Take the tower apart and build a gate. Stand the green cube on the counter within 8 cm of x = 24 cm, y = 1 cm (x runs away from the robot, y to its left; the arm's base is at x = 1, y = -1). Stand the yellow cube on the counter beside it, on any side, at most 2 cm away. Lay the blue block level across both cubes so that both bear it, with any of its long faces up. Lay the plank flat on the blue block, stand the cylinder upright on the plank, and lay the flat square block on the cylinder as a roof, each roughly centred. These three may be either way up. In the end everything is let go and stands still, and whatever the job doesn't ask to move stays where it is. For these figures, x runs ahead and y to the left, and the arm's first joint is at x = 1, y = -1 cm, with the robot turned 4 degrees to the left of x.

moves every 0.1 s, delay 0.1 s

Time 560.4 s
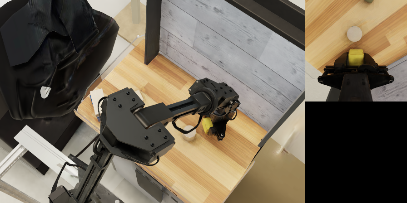C568 R534714319498600502477497597030

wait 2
R493494501500492500490
R487488502499484500490
R482487504500481500490
R478490505500480501490
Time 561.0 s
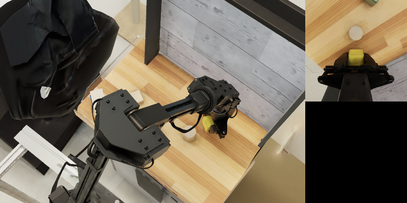C568 R533710319498600503463497593030

R476494506499480501490
R476495507500480500490
R475498507500479500490
R475500506499480500490
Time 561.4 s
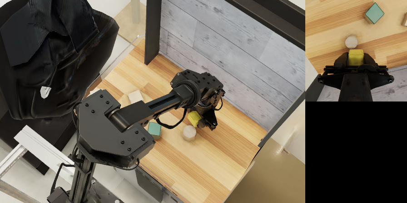C568 R525708322497600502439497579030

R476503506500480500490
R477505507500480500490
R477506506500480500490
R477507506500479499490
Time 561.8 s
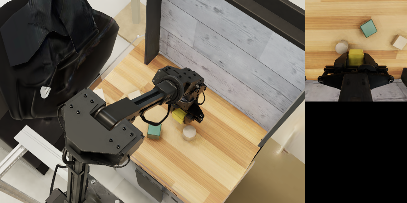C568 R518708324496600500422497562030

R477510505499480500490
R478512505499480500490
R481515503499481500490
R483516501499483500490
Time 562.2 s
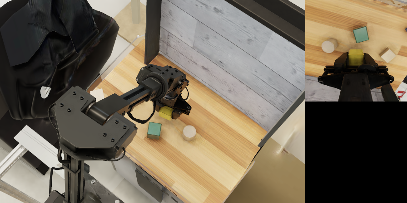C568 R511711328498600501408497539030

R487513501499486500490
R491514499498491501490
R494513499498494501490
R495513498498495501490
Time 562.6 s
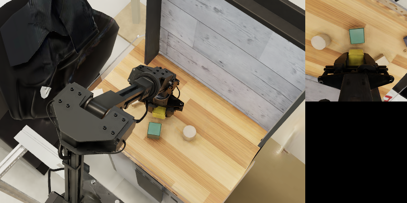C568 R507715329498600501403498524030

R496512498499495500490
R496511498499495500490
R495512497498494501490
R496509497499496500490
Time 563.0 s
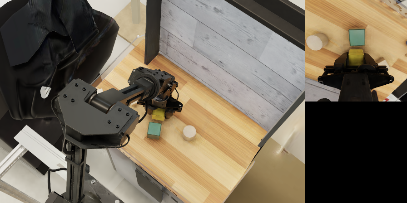C568 R507718330498600500402498519030

R496507497
R497505498
R497504498
R497503498
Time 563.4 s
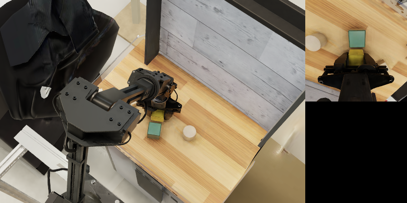C568 R507719329498600500402498518030

R497504498
R498503499
R499502499
hold
